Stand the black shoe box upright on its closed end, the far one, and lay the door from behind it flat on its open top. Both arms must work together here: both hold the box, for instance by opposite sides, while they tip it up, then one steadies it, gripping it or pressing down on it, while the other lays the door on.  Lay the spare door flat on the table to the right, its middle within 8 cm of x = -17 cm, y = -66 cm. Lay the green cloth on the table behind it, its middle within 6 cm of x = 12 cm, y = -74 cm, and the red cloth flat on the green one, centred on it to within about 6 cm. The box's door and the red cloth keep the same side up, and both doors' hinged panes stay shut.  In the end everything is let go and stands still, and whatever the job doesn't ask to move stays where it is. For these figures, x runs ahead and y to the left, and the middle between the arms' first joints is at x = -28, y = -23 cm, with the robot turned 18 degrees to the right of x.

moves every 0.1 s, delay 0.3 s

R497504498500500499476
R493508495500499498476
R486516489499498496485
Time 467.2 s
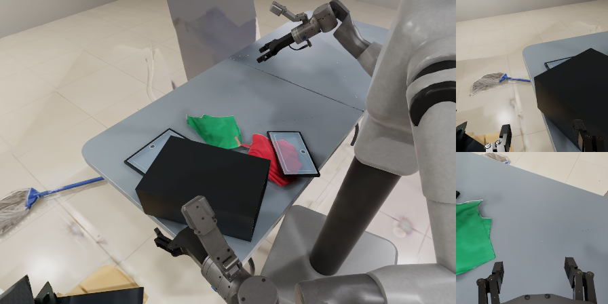C546 R531639510420558515520501598072e640630453 L470639331438527574577502564073e591619289

R480523486499498494500
R484517488499498496500
R483517487499498496500
R481522487500498494500
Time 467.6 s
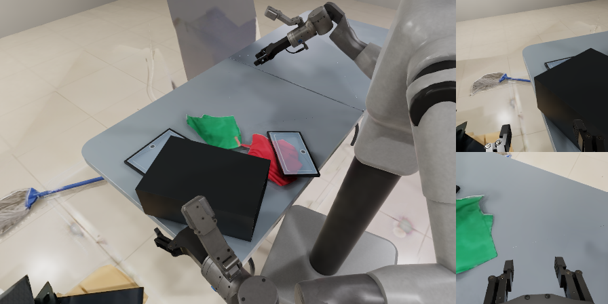C546 R527643508422562514518500598049e638630454 L470639331438527574577502564073e591619289

R477524482499497494500
R485515489499498497500
R485515489499498496500
R481521487500498494500
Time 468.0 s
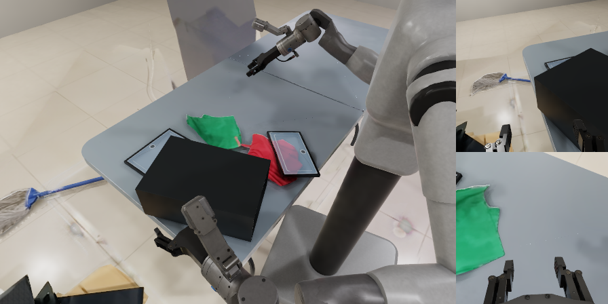C546 R520652502427567512515500599049e633631455 L470639331438527574577502564073e591619289

R477524482499497494500e475501495
R485515489499498496500e482502493
R484514488499498497500
R480520486499498495500
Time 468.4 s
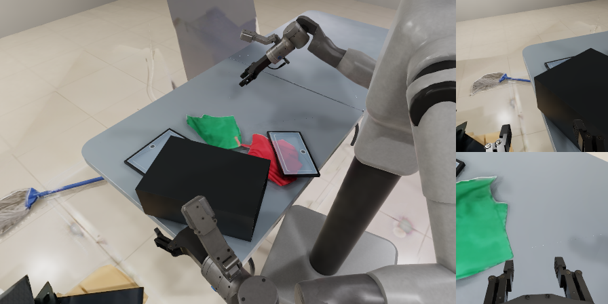C546 R513660497432573509513499599049e627631455 L470639331438527574577502564073e591619289

R479523483499497494500
R485515489500498496500
R488512491500499497500
R488512492499499497500
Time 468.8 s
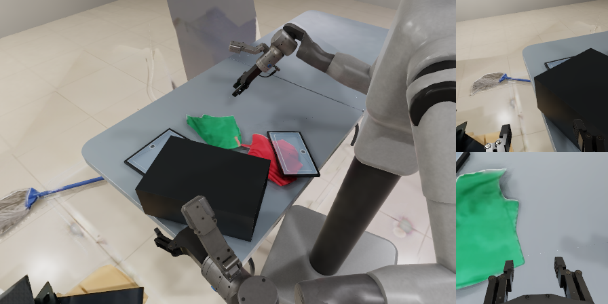C546 R506668492437577506509500600049e619631453 L470639331438527574577502564073e591619289

R489512492499498497500
R491509494
R492507495500499498500
R493506495
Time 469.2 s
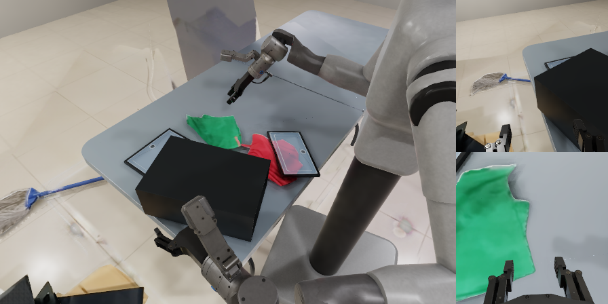C546 R501673488441580504507500600049e613630453 L470639331438527574577502564073e591619289

R494505496
R496505496500500499500
R496504497
R495504497500499498500
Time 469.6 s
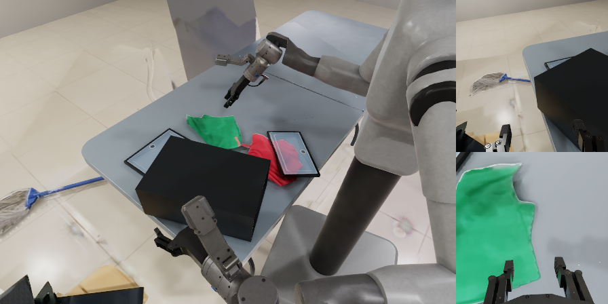C546 R499676487442582504506500600049e610629453 L470639331438527574577502564073e591619289

R496504497
R498502498
R499501499
hold
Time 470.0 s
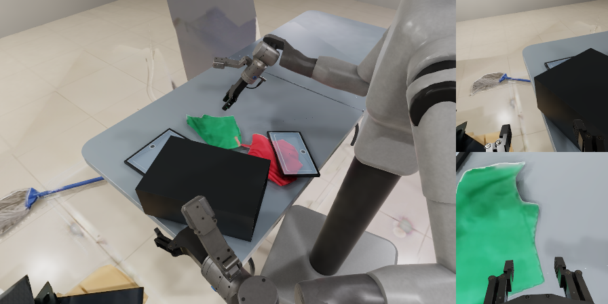C546 R497678485444583503506500600049e607629453 L470639331438527574577502564073e591619289

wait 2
R497504500
R494507500
R487515500
R481521501
R483524500
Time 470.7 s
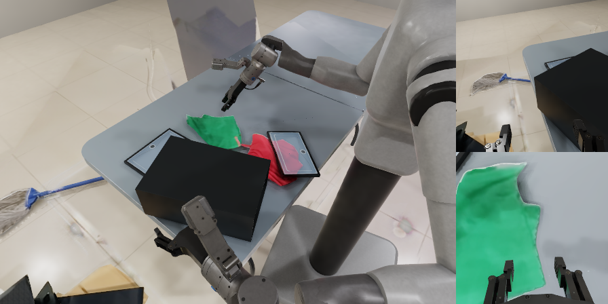C546 R496679485444583503505500600049e606628453 L470639331438527574577502564073e591619289

R486523500
R492513500
R497511499
R498514500e500498507
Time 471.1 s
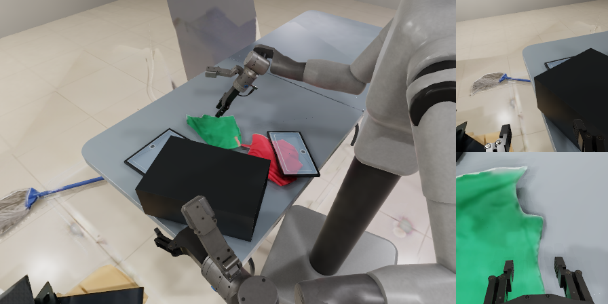C546 R489688486444583503505499600049e600626452 L470639331438527574577502564073e591619289

R500512499e502499508
R503506502501500499460
R505506502500500499460
R506507501500500498464
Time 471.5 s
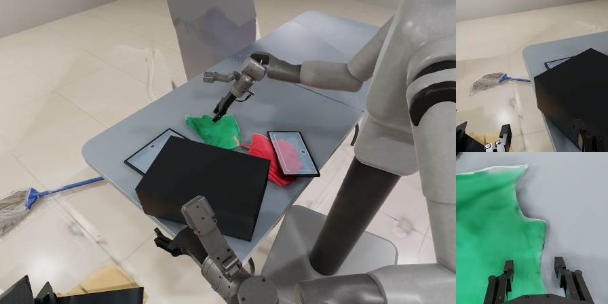C546 R487692485443582503505501600049e597625452 L470639331438527574577502564073e591619289

R505506499499500498473
R504504499500500499490
R503504499500500499491
R502503499500500499491
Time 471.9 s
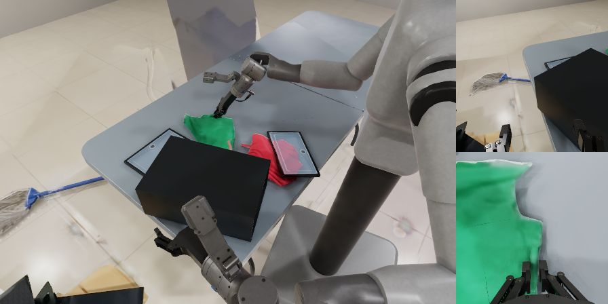C546 R487693486443582503505500600010e597625453 L470639331438527574577502564073e591619289

R503499502
R505496504
R507489509
R508482514
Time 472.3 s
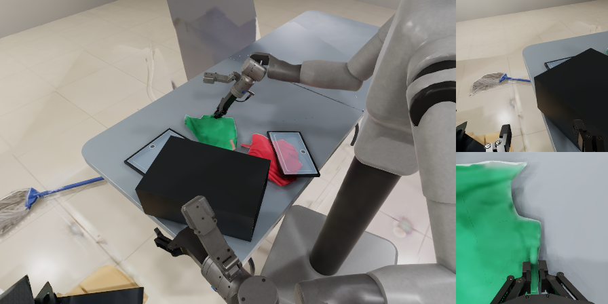C546 R487693486444583503505500600009e598625454 L470639331438527574577502564073e591619289

R503484511
R498491505
R496495501
R496495501
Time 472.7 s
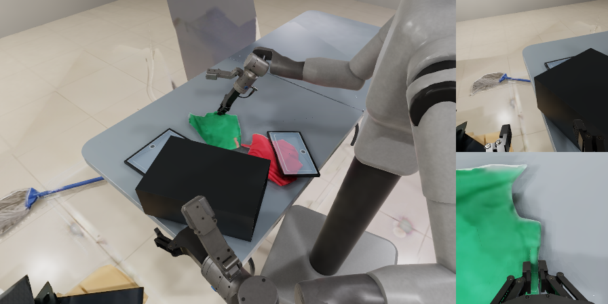C546 R491691488445584502505501600009e600625455 L470639331438527574577502564073e591619289

R496495501
R496495501
R497495501
R498496500
R499498500
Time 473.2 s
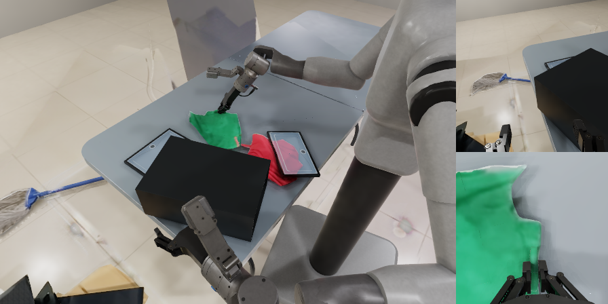C546 R491690489445583503506500600009e601625456 L470639331438527574577502564073e591619289

hold
hold
R503500504500501500492
R505500508500502500492
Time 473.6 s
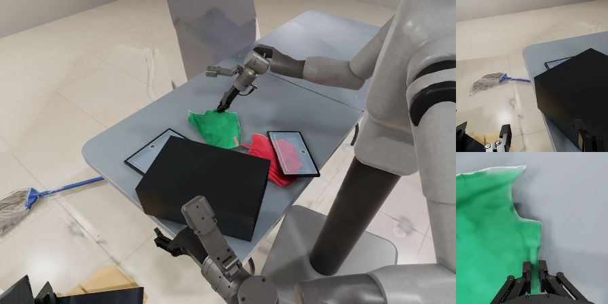C546 R490688489444583503505500600009e601625456 L470639331438527574577502564073e591619289

R513500519500504500492
R519500527500506500492
R523501531500506500492
R523501530499506500492
R521501529499506500492
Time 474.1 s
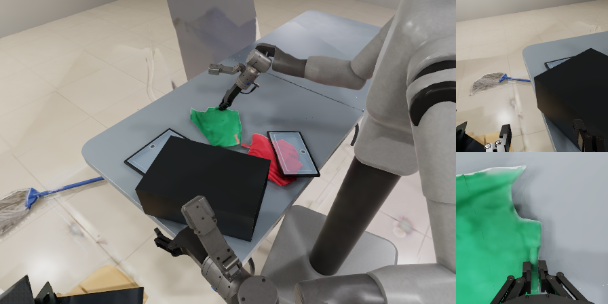C546 R493688494444583505509499600009e603626457 L470639331438527574577502564073e591619289

R521500529500506500492
R522500530500506500492
R522501529500506500492
R521500529500506500492
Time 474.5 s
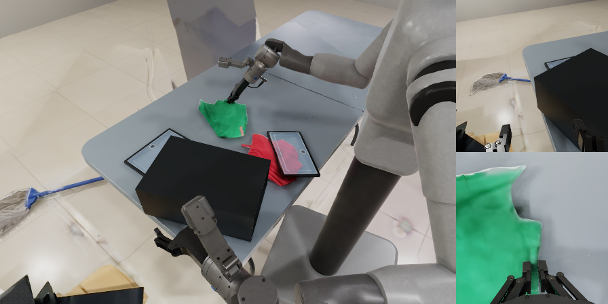C546 R502688506445583510517500599009e607626460 L470639331438527574577502564073e591619289

R521500529500506500492
R521500529500506500492
R522501529499506500492
R522501530499506500492
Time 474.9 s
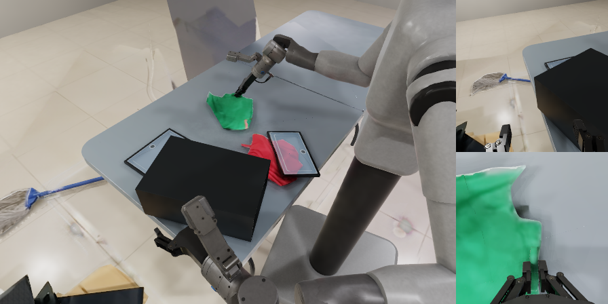C546 R510688518446583514525500597009e612626463 L470639331438527574577502564073e591619289

R522501530500506500492
R522503528500505500492
R521504527500505500492
R519503524500505499492
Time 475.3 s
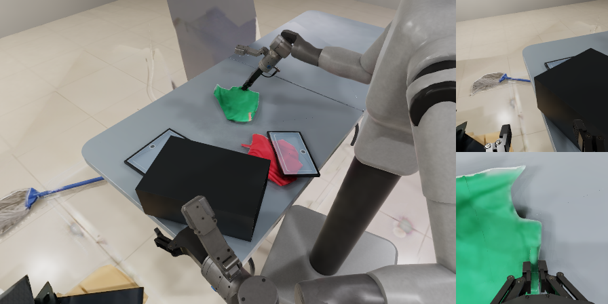C546 R518688530447582518533500594009e614626466 L470639331438527574577502564073e591619289

R515505519499503499492
R511506516
R510506514500502500492
R507504509
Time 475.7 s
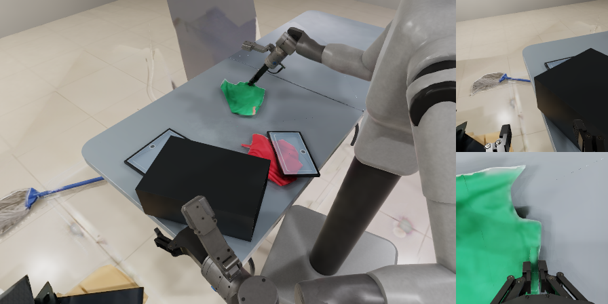C546 R526689540448583522538500592009e616624469 L470639331438527574577502564073e591619289

R505504507
R505504507
R505504506
R504504505
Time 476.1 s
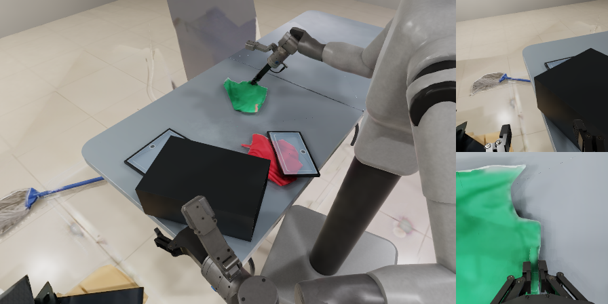C546 R529691544449583522540500592009e617623471 L470639331438527574577502564073e591619289

R504504505
R504504506
R504503505
R503502503499500500528
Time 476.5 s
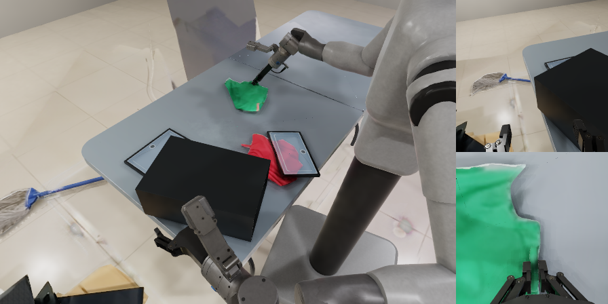C546 R531692546449583523540500592009e617622472 L470639331438527574577502564073e591619289

R502501501500500500528
R501501500500500500521
R501503498499500500505
R501503498
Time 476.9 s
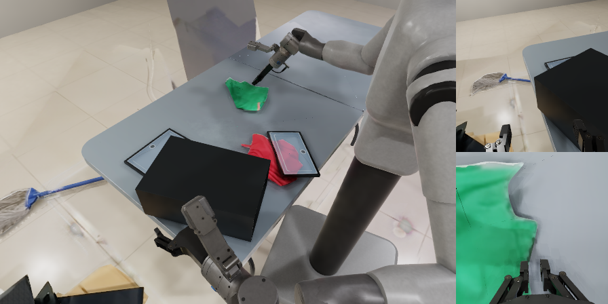C546 R532693548448583523540500592023e616622473 L470639331438527574577502564073e591619289

R501502498
R501502499
R501502499
R501502499
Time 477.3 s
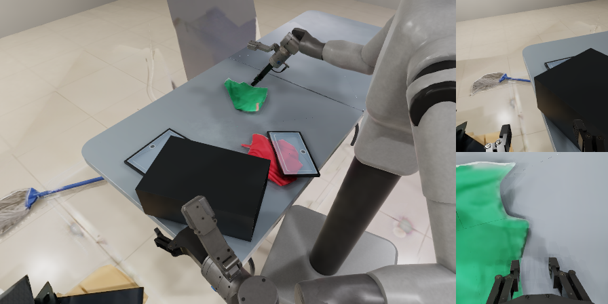C546 R532693548448582522540500592035e616622473 L470639331438527574577502564073e591619289

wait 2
R501498500 L503500505499501500460
R501495500 L506501510498503500460
R501486502 L512502521497506500460
R501478505 L517502529495509500460
R498480507 L513501522496507500472
R498482504 L514501522497507500490
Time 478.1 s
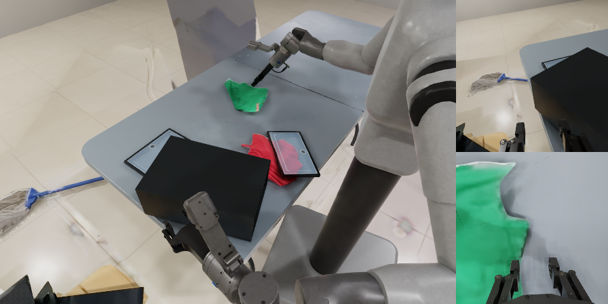C546 R532692547449583521540501592035e617622473 L471639334440528575579503562035e591619289

R499480501502499501500 L517503528495509500500
R499477501 L520502534494511500500
R499484502 L513501521497507500500
R498488497501497501513 L513501521497506500500
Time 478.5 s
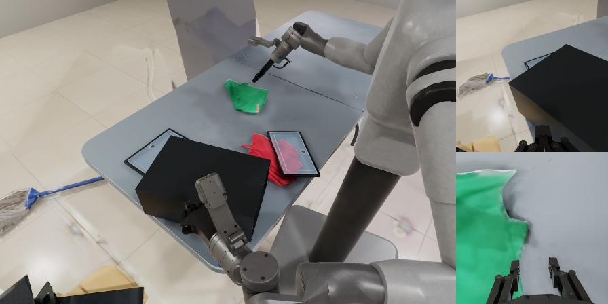C546 R533687547449583521540501592035e619622474 L477639344448532579585507553000e592618288

R498488490501495501513 L517502527495508500500
R498487487502494501508 L519501533495510500500
R498491492501496500500 L512501520497506500500
R499494489501496500500 L512500521497506500500
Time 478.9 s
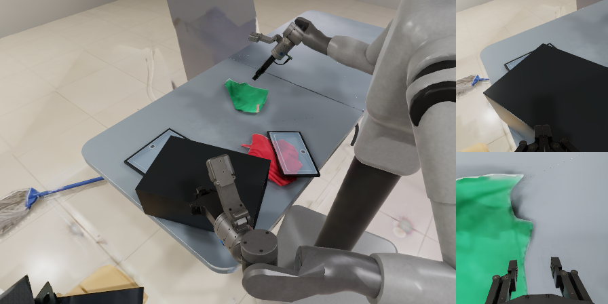C546 R533682545448583520537501593043e621622474 L483640354457537582590510542000e591616286

R497493482502494501500 L515502527495509500500
R497495477501492501500 L518500533495511501500
R498495486501495501500 L511500521497506501500
R498495487502495501500 L512500520497506501500
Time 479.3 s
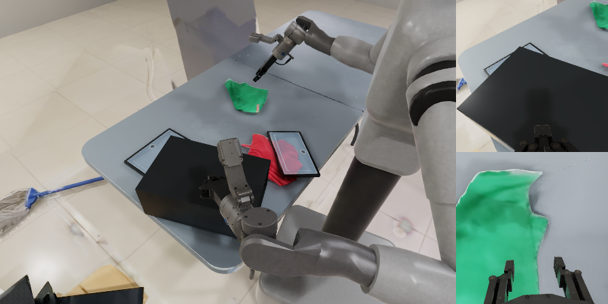C546 R533681539447583516530501595048e625623473 L489641364466543584594512532000e589615284

R497494481502493501500 L517503526495508500500
R497495476501491501500 L520502532495510501500
R497495476501491501500 L521503531495511501500
R498495476501492501500 L522505529495511500500
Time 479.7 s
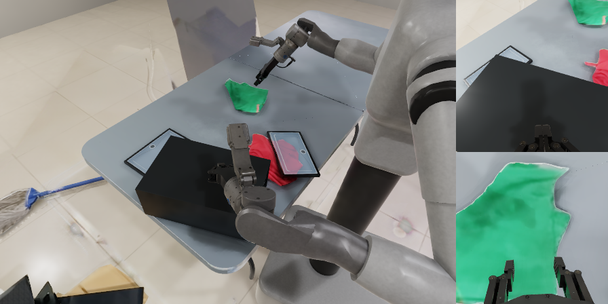C546 R533681532446583512524501597048e629624471 L494642372474547584596514522000e585615283

R497495476501492501500 L522505528495510501500
R497495476502491501500 L523507527495510501500
R497494475502491501500 L524508527495510500500
R498495476501492501500 L523508525495510500500
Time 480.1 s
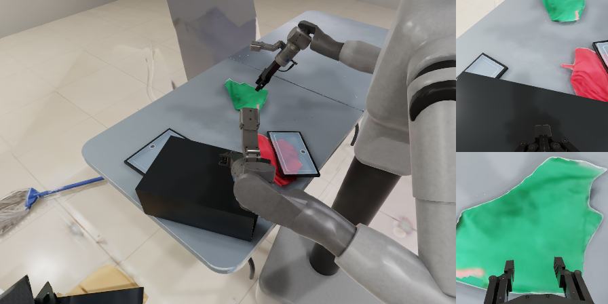C546 R532680520444583505511502599048e634624470 L504644386487554583599515505000e576615282

R497495476501492501500 L523509524495510501500
R497495475501491501500 L525511524495511501500
R497495476502491501500 L526511523495510500500
R498496477502492501500e505502495 L525513521495510500500
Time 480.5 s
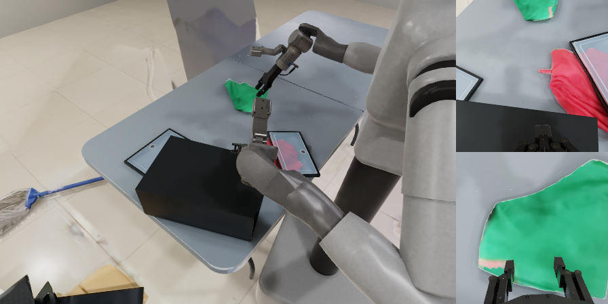C546 R532680509444583498499502600048e637625468 L514648396498560580598516490000e568615284

R497495475501492501500 L526514520495510500500
R496495474500492502500 L526515519495510500500
R496495475501491502500 L527516518496510500500
R497496475501492501500 L527517517495509500500
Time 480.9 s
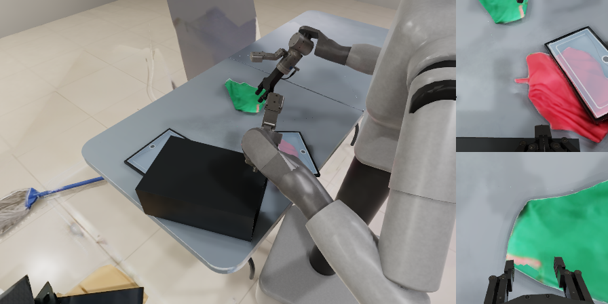C546 R532680499444583492487501599048e640625467 L524654404509566574596515475000e560617288

R497495475502492501500 L528518516495509500500
R498495486501495501500 L517510511498506500500
R498496486501494501500 L517511510497506500500
R497495480501493501500 L522517512495508500500
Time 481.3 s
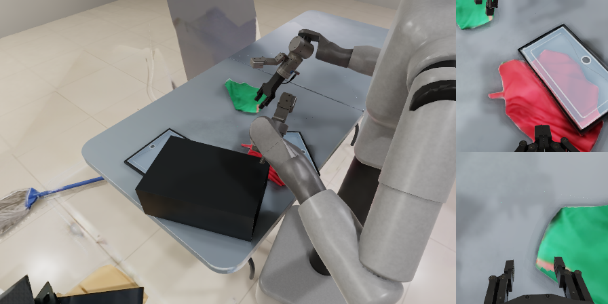C546 R531680488445582486477501597048e641625466 L535661411518572567591513461000e555620294

R497495475501492501500 L529519515495509499500
R497496485501495501500 L517511509497506500500e488501510
R497496485501494501500 L518511509497506500500e487500511
R497495480501492502500 L521518511495508501500
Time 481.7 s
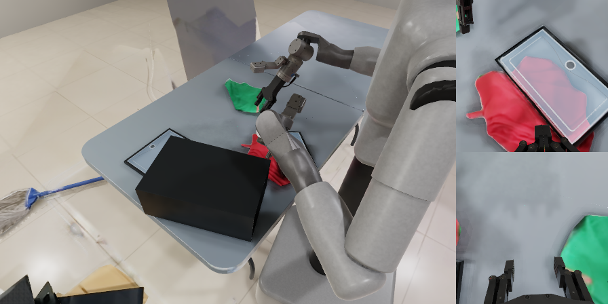C546 R531680480447582481468502595048e642625466 L543667416525575561587511451000e552623300

R496495476501492502500 L528520514495509500500
R498496486501495501500 L517512509497506500500
R498495484501495501500 L517512509497506500500
R497495479502493502500 L522517512496508501500
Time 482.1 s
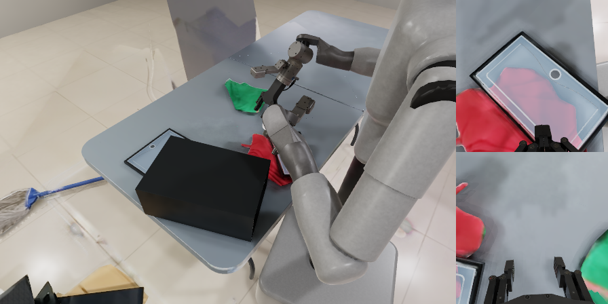C546 R531680472448582476460502592048e642625466 L552673420530579554581508442000e548625306

R497496476501492502500 L527517513495509500500e487502525
R497496484500494501500 L517512509497506500500e486498518
R497495487501495501500 L511510508498504501500
R496495489501496502500 L513510507497504500500
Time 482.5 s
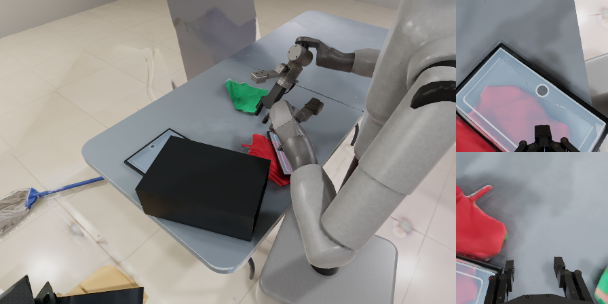C546 R531680464450582472453501588048e642625466 L561679424535581546575505434000e546627314

R496495489501496502500 L513509507497505500500
R497495491501496501500e498497507 L509508505498504500500
R496495491501497501500e498497507 L508506504499503500500e492497510
R496495496 L507505503499502501500e490496509
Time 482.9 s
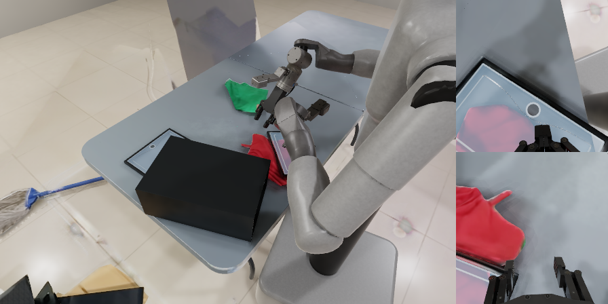C546 R531680458452582469447501585048e642625466 L567683427538583540570502429000e543627321

R497495495500498502500 L503505503498502501500
R497495496 L505504503
R497496496501498501500 L505503503499502500500
R497496496 L505504502
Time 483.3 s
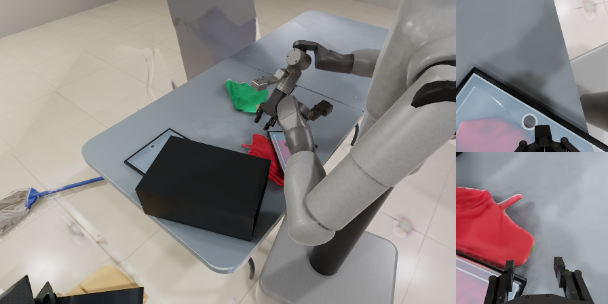C546 R531680455453582468445501583048e641624467 L570686429540584537567501426000e541626325

R497495497501498501500 L503503502
R497495499 L502502501e494497504
R497495500 Le494497503
R497496501 L497501499
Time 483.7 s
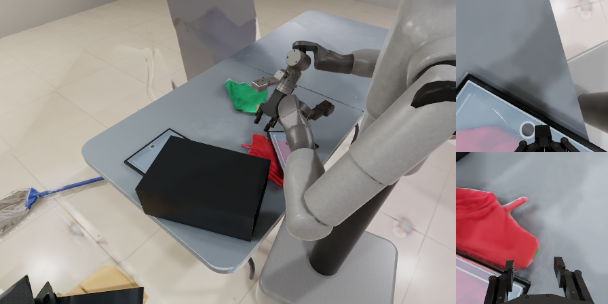C546 R531680453454582467443501582048e641624468 L572687430540584535566500425000e540627327

R497496501 L498501500
R497496502
R497496502
R498497501
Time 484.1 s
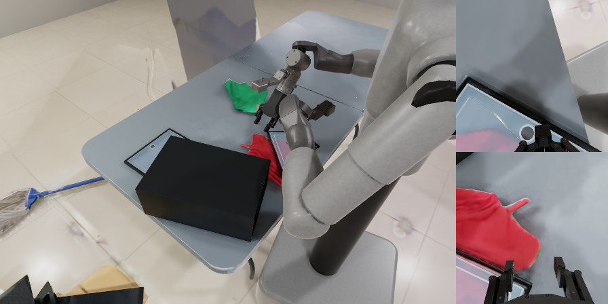C546 R531679453454582466442501582048e641624468 L573687430541584535565500424000e539626328

R499498500
hold
hold
hold
hold
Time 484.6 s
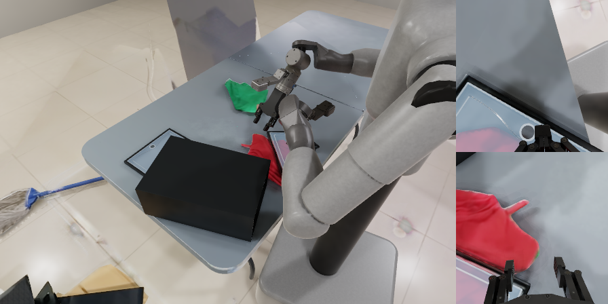C546 R530679453453582467442500582048e641624468 L573687430540584535565500424000e539626328

R498504499 L500502500500501500500
R497508497500499500500 L501505499
R494517492500497499500 L503508499
R491524489501496499500 L504511499499501500500
R492524490 L504511499
R494523492500498499500 L503508500
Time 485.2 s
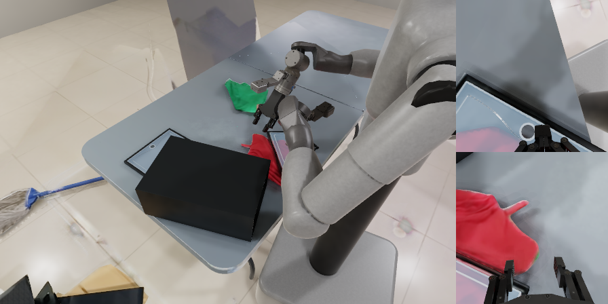C546 R529681452454582467441499581048e640625467 L572689430540585535565500424000e539626328

R497521495 L502506500
R499518497 L502506500
R500510499 L501506499
R501506499499501499460 L501505497
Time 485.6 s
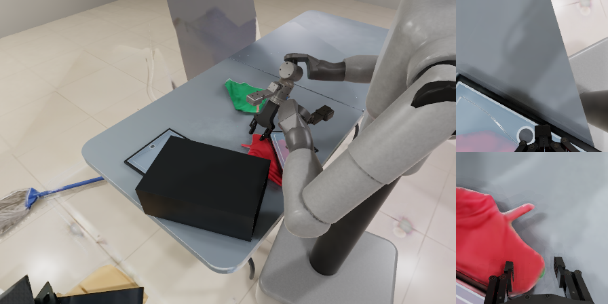C546 R527690449455583466438499578048e635626466 L573692430540585534564500424000e540626329

R503506500500501498460 L500505497
R503506502501501498465 L500505497
R502504503500501499484 L500505496
R502503502500500499491 L500505496
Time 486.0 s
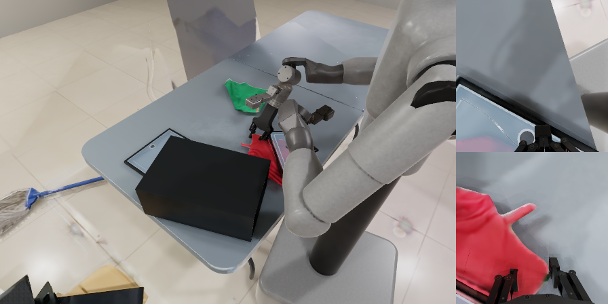C546 R526692448455582465437499578026e634627465 L573692431541585534564500423000e540627329

R502503501500500499491 L500505496
R502502501500500499491 L500505496
R501498501 L500505496
R501495501 L500505496
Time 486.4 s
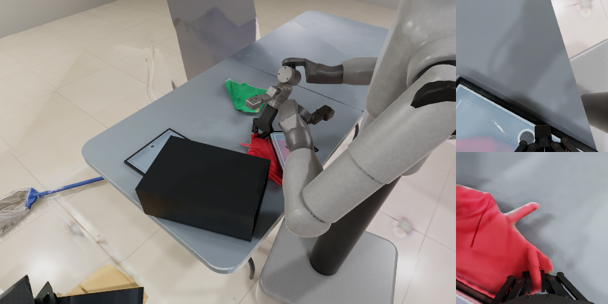C546 R526693448456583465438500578009e634627465 L573692431541585534564500423000e540627329

R501492501 L500505496
R500490500 L500505496
R498489499 L500505496
R498489498 L500505496
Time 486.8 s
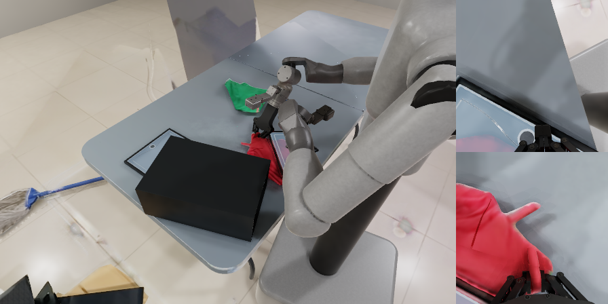C546 R527693449457583465438500578009e634627465 L573692431541585534564500423000e540627329

R498489498 L500505496
R498489498 L500505496
R498490498 L500505496
R497493498 L500505496
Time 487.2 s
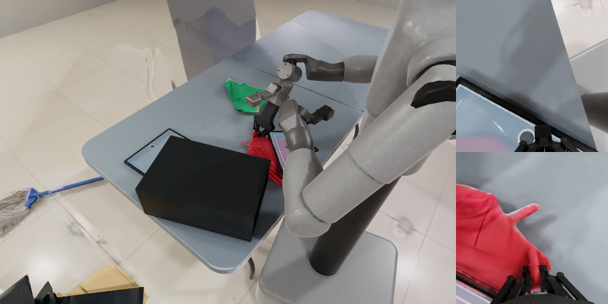C546 R527690449457584466438501579009e635626466 L573692431541585534564500423000e540627329

R497495498 L500505496
R497495498 L500505496
R497495498 L500505496
R498495498 L500505496
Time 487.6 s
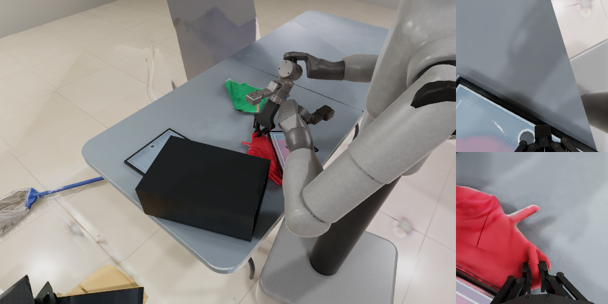C546 R527688449457584466438500578009e635626466 L573692431541585534564500423000e540627329

R498496498 L500505496
R499498499 L500505496
L500505496
L500505496
L500505496
L500505496
